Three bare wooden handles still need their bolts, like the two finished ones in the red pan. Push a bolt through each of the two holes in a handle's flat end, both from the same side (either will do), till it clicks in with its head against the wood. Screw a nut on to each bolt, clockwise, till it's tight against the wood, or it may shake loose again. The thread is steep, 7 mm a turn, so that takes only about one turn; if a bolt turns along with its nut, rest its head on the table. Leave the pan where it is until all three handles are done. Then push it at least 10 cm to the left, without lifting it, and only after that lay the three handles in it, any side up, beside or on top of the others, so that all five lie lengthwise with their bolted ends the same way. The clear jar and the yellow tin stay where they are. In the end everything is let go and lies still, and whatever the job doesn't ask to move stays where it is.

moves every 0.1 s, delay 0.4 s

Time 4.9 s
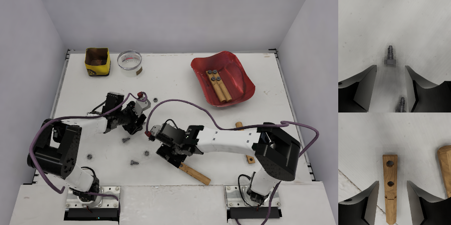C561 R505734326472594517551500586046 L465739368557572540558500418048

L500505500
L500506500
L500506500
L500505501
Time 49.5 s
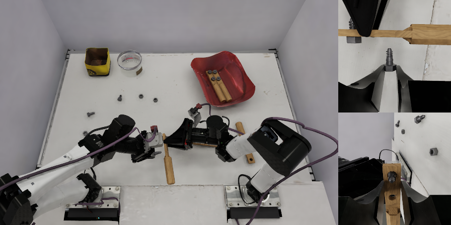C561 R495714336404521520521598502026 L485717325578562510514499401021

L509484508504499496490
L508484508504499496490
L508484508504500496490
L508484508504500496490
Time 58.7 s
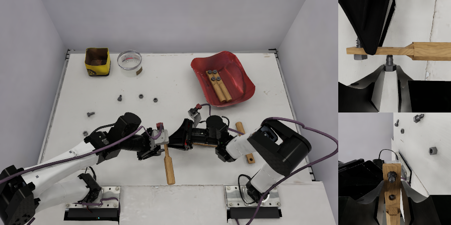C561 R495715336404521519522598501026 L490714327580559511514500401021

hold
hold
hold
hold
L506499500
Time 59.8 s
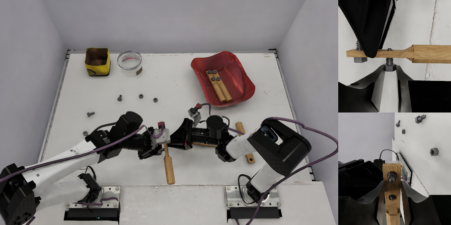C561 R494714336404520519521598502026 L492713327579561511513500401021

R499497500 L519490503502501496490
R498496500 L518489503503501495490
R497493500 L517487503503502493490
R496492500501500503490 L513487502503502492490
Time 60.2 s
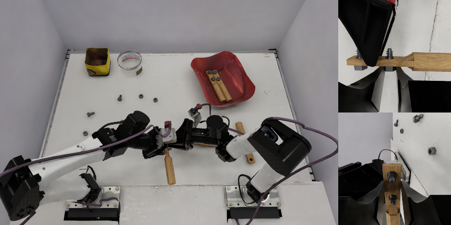C561 R495715336404522519523597501026 L494714328576564511515499401021

R496492500501500503490 L510488502503502492490
R496492500501500503490 L507489502503502492490
R496492500501500503490 L504489501503502492490
R496492500501500503490 L502490500503502492490
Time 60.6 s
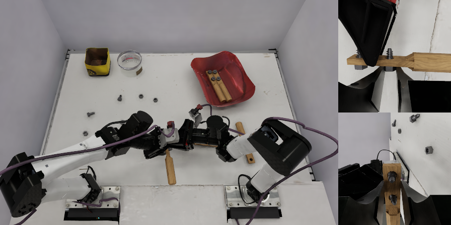C561 R496716336405523520524597500026 L495715328574566511516499401021

R497495499 L500493498503503492490
R498498498 L501496497502503493490
R499501498 L502498497501504494490
R500502500 L503500498502503495490
R501502500 L504500499502503496490
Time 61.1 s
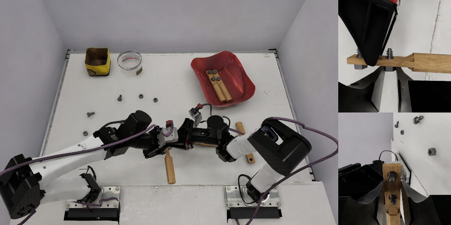C561 R495714336404520521521598502026 L494713328576564513517500401021

R501503500 L504500499502503496490
R501503500 L504500499502503496490
R500502501 L503500499502503496490
L503499499502502497490
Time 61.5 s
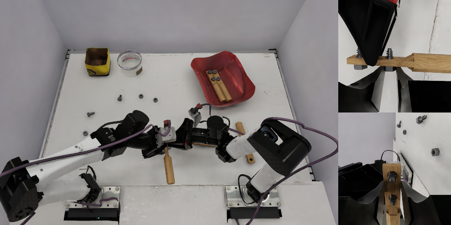C561 R494714336404519520520598502026 L494712328577563512516499401021

L503498499501502497490
L503498499
L503498500
L502498500
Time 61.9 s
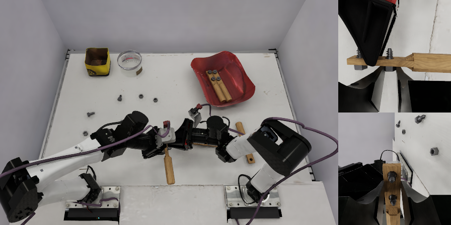C561 R495714336404520520521598501026 L494713328578561512515500401021

L502498500
L502498500
L502498500
L502498500
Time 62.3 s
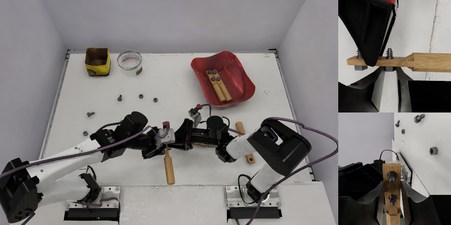C561 R495714335404521520521598500026 L494713328579561511514500401021

L502498500
L502498501500500499514
L502498501500500500510
L502498501500500500509
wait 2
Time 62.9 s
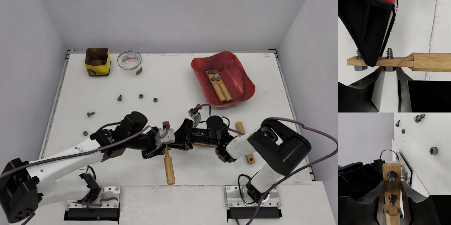C561 R495714335404521520521598501026 L494713328579561511514500401021

hold
L487503499
L473507498
L465511503497494503513
R501502499 L458518507493489508513
R501507498500499492490 L458530511487483515510
R500511500502498484490 L457539512481480520500
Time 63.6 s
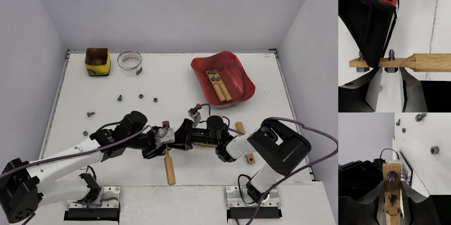C561 R494714336404520520521598502026 L494712328581558511513501401030

R498513502503498477490 L457540513479478522500
R497512502505497475490 L457534516479475522500
R499519499503497472490 L457529518480473521500
R503529497501498469490 L456529517480473521500
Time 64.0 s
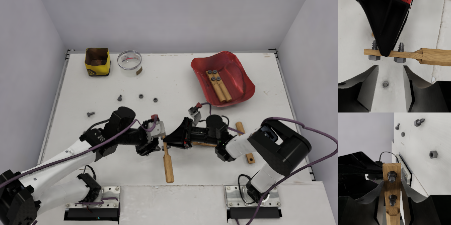C561 R494715338406525522526597501026 L487711334580557518522499402043

R506532496500498467490 L454529516479472522500
R507529497501498468490 L454530514478472522500
R507526498501499468490 L453528513478472522500
R508528499501499468490 L453527511478472522500
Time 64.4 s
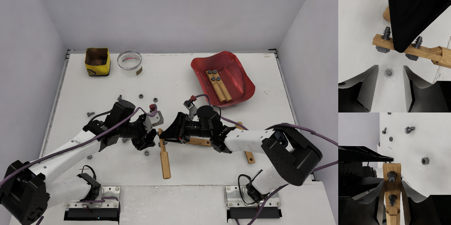C561 R491716341414545523548587510026 L480716343569569524543488411043

R509532498500499467490 L452527510478473522500
R510532498500499467490 L452526508478473522500
R511530498500499467490 L451525506478473523500
R511527498501499467490 L451524505478473523500
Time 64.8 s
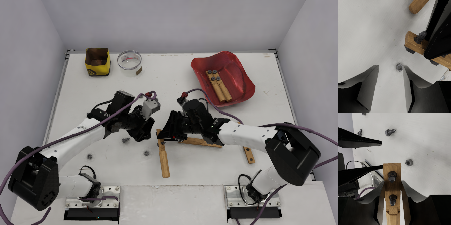C561 R489718343426562525566574514026 L474720351557578527560483422043

R512525498502499467490 L451523504477473523500
R513524499502500467490 L450522503477473522500
R515524499502500467490 L449522501476473522500
R517524499502500467490 L449520498476473522500
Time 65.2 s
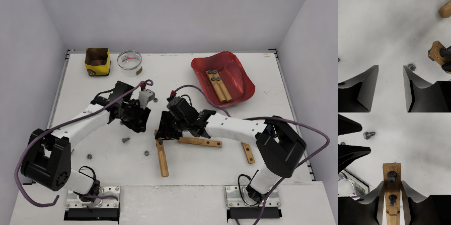C561 R488723345445579527583553517026 L468725360543586527577481439043

R519524498502500466490 L450519497476473522500
R520523497502500466490 L451518495475473523500
R520524496501500473490 L451517493475474523500
R521524496500500480490 L452515491475475522500
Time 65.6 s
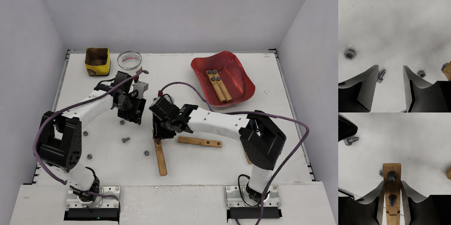C561 R485727347466589530594529519026 L460729369528593523590482460043

R523520495499501486490 L457511483478480519500
R519518496499501490490 L462513476480485517500
R515518495499500492490 L467513471483490515500
R514520495498500493490 L471515471484493514500
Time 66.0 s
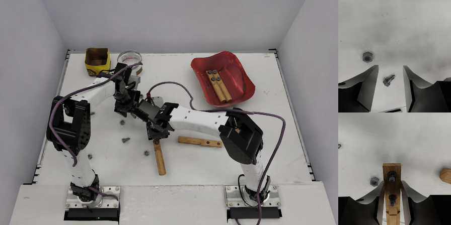C561 R485732348486593533598508521026 L454734377515598516598488483043

R514520494498500493490 L472514473485494513500
R514521494498500494490 L473510473486495512500
R515522493498500493490 L474505473487495512500
R516523493498500493490 L474502474488496511500
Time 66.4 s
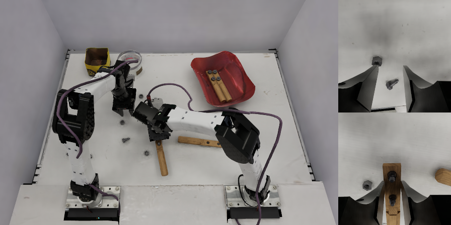C561 R486734349489593534598505520026 L451738379510599511599491493043

R516524493498500493490 L475502474488496511500
R516524493498500493490 L475502474488497511500
R516520493498500493490 L477502475488497510500
R516517493498500494490 L482501475489498509500
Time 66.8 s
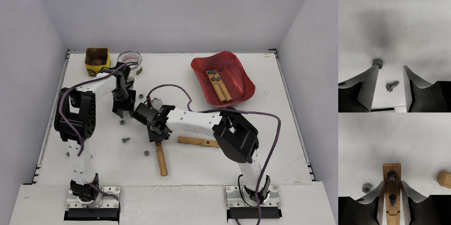C561 R486737349488593534598505520026 L450740378509599509600492495043

R516515493498500494490 L487501477490499507500
R517514492498500493490 L493499481492500504500
R516513493498500493490 L496499485493500502500
R516512493498500493490 L499499489495500501500
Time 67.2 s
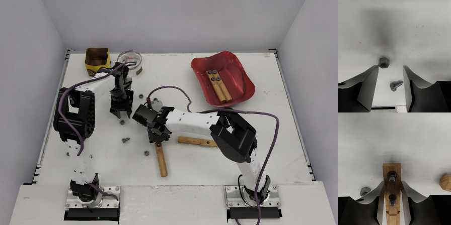C561 R486739349488593534598505520026 L446740377503600506600497498043

R515511493498500494490 L500500493
R512509494498500495490 L501500498
R508505495498500496490
R504502497 L502500501
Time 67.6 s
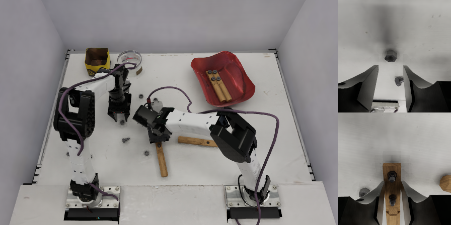C561 R487740349490593534598504520026 L444740373499600500600501498043

R502500498 L502500502
L502500502
L502500502
L502500502
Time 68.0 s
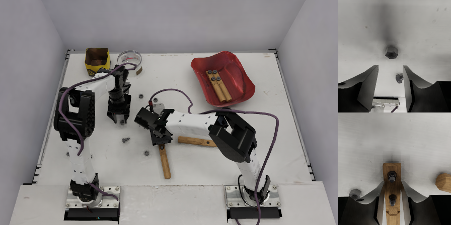C561 R490743347493594533598500520026 L443740372498600498600502498043

L501500502
L501500502
L501500502
L501500502
hold
L500500502
R498499501
R497499501
R497500501
R497500501
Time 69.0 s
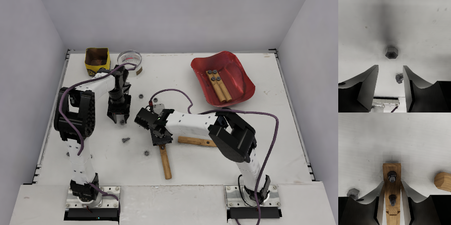C561 R490742347494594532598499520026 L443740372498600498600502498043

R498500501
hold
hold
R499500500500500501522
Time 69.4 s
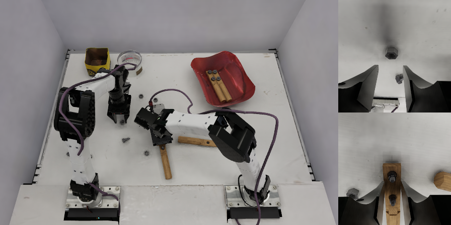C561 R490742347495595532598499520026 L443740372498600499600501498043

R499500500500500501522
R499500500500500501521
hold
hold
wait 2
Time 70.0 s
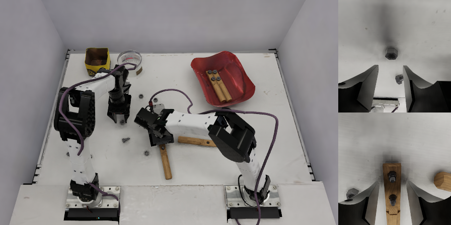C561 R490743347495595532598499520047 L443740372499600499600501498043

R499486500 L501501501500508500500
R500473500 L501502501500515500500
R502464493504500502500 L502503502500521500500
R502457487508500503500 L502505503500525500500
R504461478516500505500 L503505503500527500500
R508470472522501506500 L502505504500528500500
R512483471526503505500 L501507504501524499500
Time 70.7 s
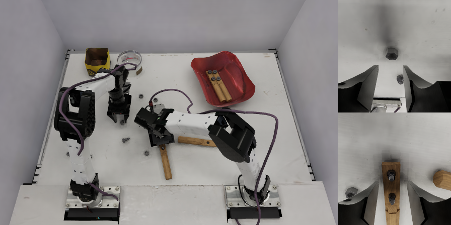C561 R491741346496595531598498520047 L443740372499600499600501491043

R508488476529504507500 L501510504501519499500
R504488482531506509500 L500513503501513500500
R503486484532506511500 L500518500499508500500
R502483485532507513500 L500516496498506500500
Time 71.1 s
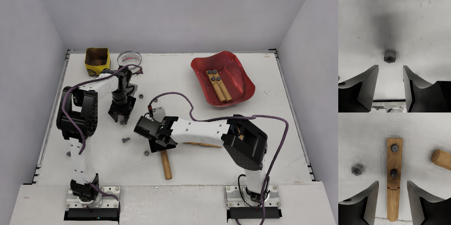C561 R493734335491590543597497526047 L444742373499600499595501469043

R502481487532507513500 L499512494498504501500
R502481496525507512500 L499508493498503501500
R503481498523507511500 L499506492498503501500
R505483500521507511500 L499505492498503501500
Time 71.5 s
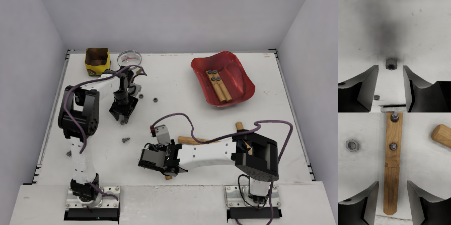C561 R495735324487577563596494528047 L445745375499600501592501461043

R507484498521506509500 L499505491498503501500
R507488496519505507500 L499504492498502500500
R508492501515505505500 L499502495
R511499506513505502500
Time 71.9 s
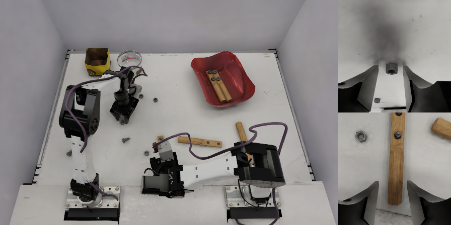C561 R494733318483562576597496525047 L445746375499600501592501461043

R512502507511505500500
R512504506510504500500
R511505504510503499500
R510503505509502499500
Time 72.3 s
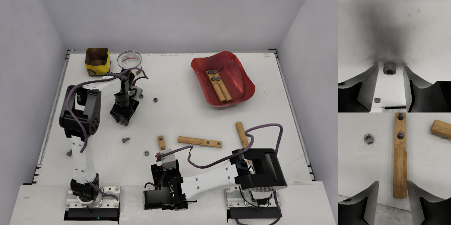C561 R493732314479553582597501524047 L445747374499600500591501459043

R510500506508502499500
R510498507507502499500
R509496508507502499500
R509497508507502499500
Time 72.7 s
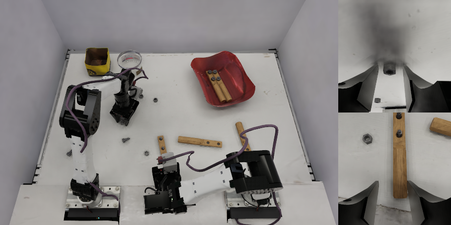C561 R494734313480550584597502522047 L445747374499600500591501459043

R509497508507501498500
R509497506506501498500
R507498504504501498500
R503498502
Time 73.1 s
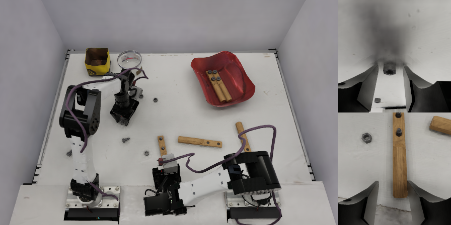C561 R494734314480549585598502522047 L445747374499600500591501459043

R501499501
hold
hold
hold
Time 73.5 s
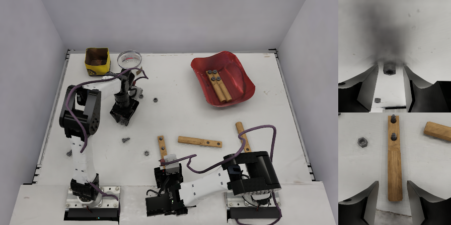C561 R496733315482545588598500521047 L445747374499600500591501459043

hold
R498500499
hold
R498500499
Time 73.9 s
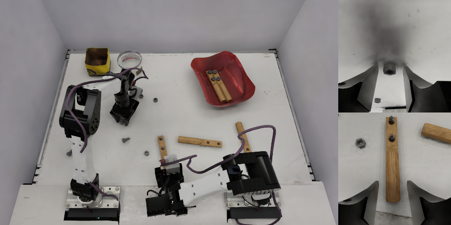C561 R497733315482544588598499520047 L445747374499600500591501459043

hold
R498500499
R498500500
hold
R498500500
R498500499
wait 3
R499505501500499501500 L499500498499500500460
R500510502 L499500499499500500460
R502515502 L498500500500500501470
R506519503 L498500501500500501482
R509519503500499496500 L498500501500500501482
R509514503500499497500 L498500501500500501482
R508512503500499497500 L498500501
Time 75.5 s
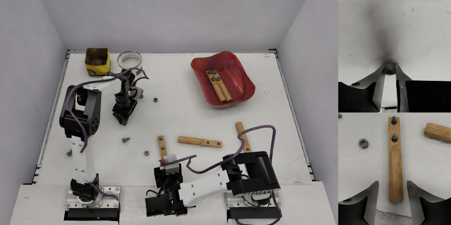C561 R495734315480544588598502521047 L446747373501600499591499458019

R508513503500499497500 L498500501
R509515503500499497500 L498500501
R510516503500500496500 L498500501
R510513502500500496500
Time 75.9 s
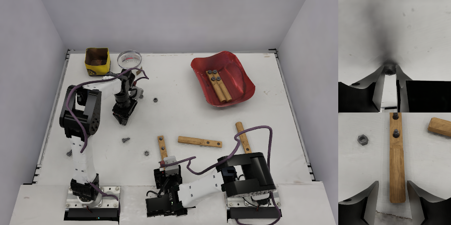C561 R495737315480544588598502522047 L446747373501600499591499458019

R509511502500500497500
R508507502
R508505502
R509505502
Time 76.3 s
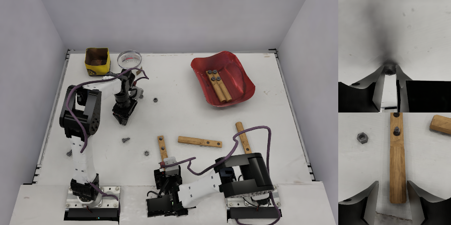C561 R495740315480544588597501522047 L446747373501600499591499458019

R510505503500500497500
R509505502
R505503501
hold
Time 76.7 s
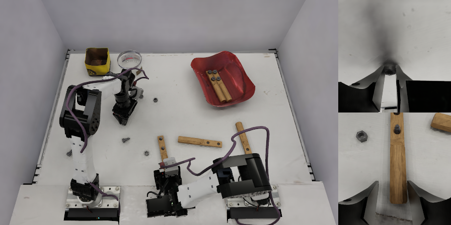C561 R495741315479544588597501522047 L446747373501600499591499458019

hold
hold
R500500500499500500460 L499486500
R500499500500500500460 L500471500
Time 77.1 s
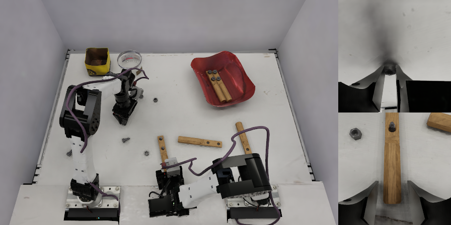C561 R497742315480544588597499522047 L446747373501600499591499458019

R500499500500500500464 L506466497500494500490
R500499500500500500473 L515462495501488498490
R500499500500500500473 L522467491502480497490
R500499500500500500473 L527471488503474497490
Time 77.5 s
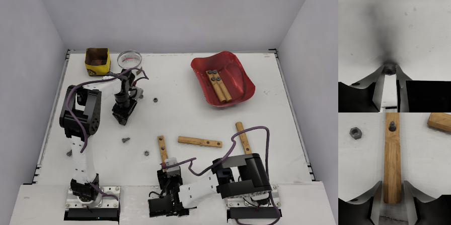C561 R497742315480544587597499523027 L444746373498600498591501458019

L531476489503471497490
L531479489503469496490
L530482488503467496490
L529482487503466496490
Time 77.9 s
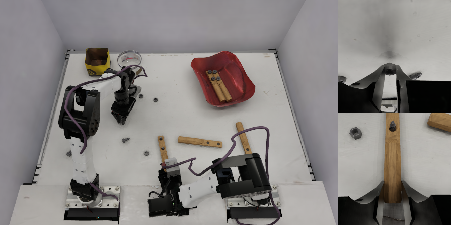C561 R497742315480544587597499523027 L446741371496600497595503468019

L529483485502466496490
L530484483502466496490
R500501500 L529486483501466496490
R500502500 L529486482501466496490
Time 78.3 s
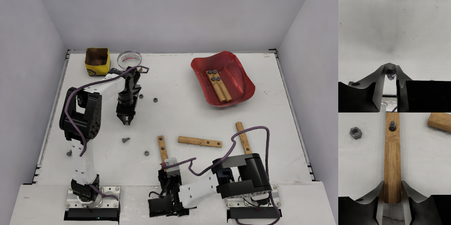C561 R497742315480544587597499523027 L453738369496600499600504497019

R500502500 L529486484501466496490
R500502500 L529486484501466496490
R500502500 L529486484501466496490
R500502500 L529486483501466496490
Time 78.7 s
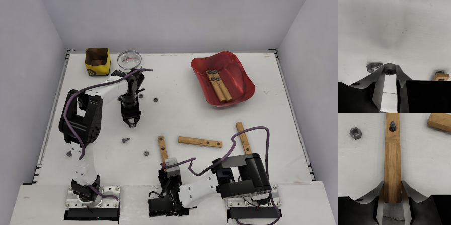C561 R497742315480544587597499523027 L459737365495600499598505521019

R500502500 L529486484501466496490
R500502500 L528486484501466496490
R500502500 L528486485501466496490
R500502500 L527486484501466496490
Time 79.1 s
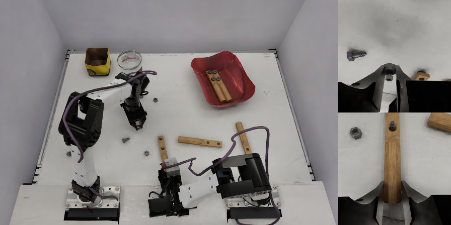C561 R497742315480544587597499523027 L465737361495600499588505547019

L527486484501466496490
L527486484500465496490
L526487485500465496490
L526487484500465496490
